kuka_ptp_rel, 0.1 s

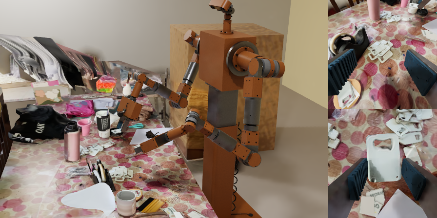R joints 124 -109 -90 -91 -11 98 -9, 530 -122 127, 46 14 -88, 21 -98 -4, 45. L joints -100 -74 101 -118 -52 76 33, 521 247 178, 45 -70 -55, -85 -52 -3, 64. Camera 945 1677 904, -32 -88 -34, -94 34 0

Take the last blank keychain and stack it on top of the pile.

R: PTP_REL {A1 0.28, A2 0.13, A3 -0.20, A4 -1.07, A5 2.35, A6 1.19, A7 -2.77}
R: GRIP(42.9)
L: PTP_REL {A1 -2.19, A2 0.19, A3 1.40, A4 0.68, A5 -1.95, A6 1.60, A7 0.51}
L: GRIP(64.7)
